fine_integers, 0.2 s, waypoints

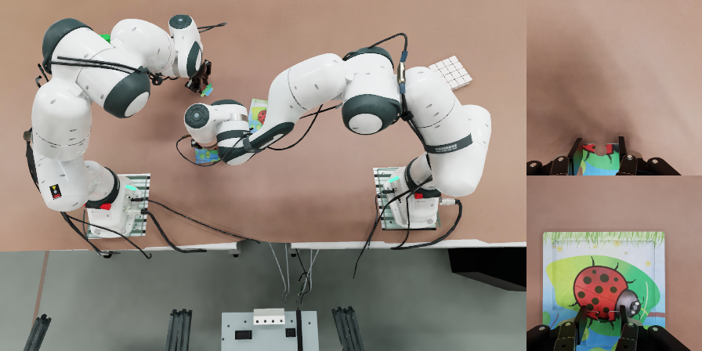R 172 177 25, 16 2 -99, 8 -100 -1, 39. L 439 228 11, 0 0 -100, 83 -56 0, 41. Camera -300 -1 1165, 30 0 -96, -3 -100 -1
17163,17664,2450,-31107,-1175,-2485,3896,43919,22779,1117,-27761,-14667,-24,4135

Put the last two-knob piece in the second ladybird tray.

17066,17663,2252,-31105,-1157,-2471,2860,43942,22759,1133,-27753,-14672,-27,3100
